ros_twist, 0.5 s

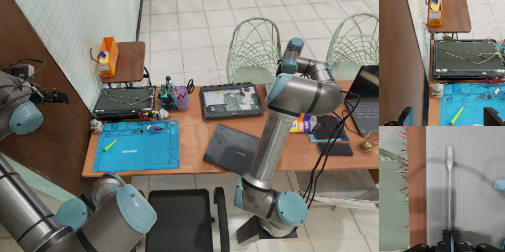R 752 -586 42, 0 -1 -100, -100 3 0, 6. L 376 463 419, 47 -2 -88, 0 -100 2, 87. Camera -165 -41 1070, 53 0 -85, -3 -100 -2

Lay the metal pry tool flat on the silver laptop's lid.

right_twist: {linear: {x: -0.001, y: 0.000, z: 0.003}, angular: {x: 0.00, y: 0.00, z: 0.00}}
right_gripper: {position: 0.018}
left_twist: {linear: {x: 0.000, y: 0.000, z: 0.000}, angular: {x: 0.00, y: 0.00, z: 0.00}}
left_gripper: {position: 0.088}
